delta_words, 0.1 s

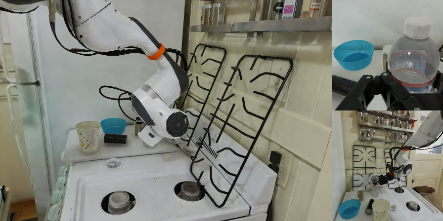R -49 329 865, -27 30 91, 96 0 29, 56. Camera 460, 2 32 95, 100 -5 0

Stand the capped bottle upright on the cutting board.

R left 1 down 3 tipaway 0 close 40
